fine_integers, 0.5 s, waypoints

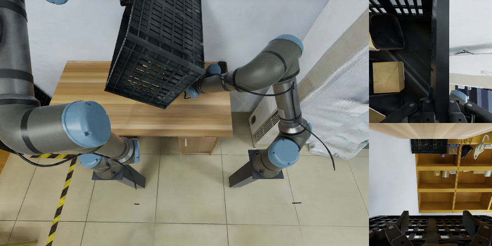R 479 142 185, 2 98 20, -100 2 0, 88. L 470 138 614, 21 -83 -52, 1 -53 85, 15. Camera -227 4 992, 44 1 -90, 0 -100 -1
47948,14250,18511,-10434,10644,12806,8760,46958,13789,61379,21184,1329,2252,1549

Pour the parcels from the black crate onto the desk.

48396,13804,18924,-10431,10633,12805,8760,47589,18200,59332,19826,1258,1909,0
